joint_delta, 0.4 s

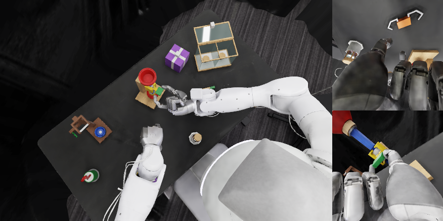R joints 45 -35 13 79 105 6 -29, 532 -50 162, 93 14 34, 16 -99 -2, 42, tips -48 -72 200, -47 -123 200, -22 -77 98, -3 -78 93, 16 -85 82. L joints 89 -51 -26 109 -111 8 -17, 411 94 97, 13 -1 -99, 86 -49 12, 34, tips -50 71 198, -50 112 197, -28 75 100, -8 77 94, 9 86 86. Camera 335 103 996, 14 -13 -98, -69 -72 0

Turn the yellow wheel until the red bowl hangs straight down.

R484505528497483486503474t502496499i502505499r500500500 L500500500500500500500502t500500500i500500500r500500500
